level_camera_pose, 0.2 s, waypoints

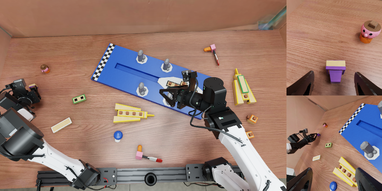R 85 654 268, -80 37 47, 58 68 46, 57. L -566 858 360, -27 52 81, 95 0 31, 55. Camera 909, 0 93 36, 100 0 0
R521663317420537547558568546057 L359715340473552581595500531055

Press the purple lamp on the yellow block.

L358719343473552581595499532055
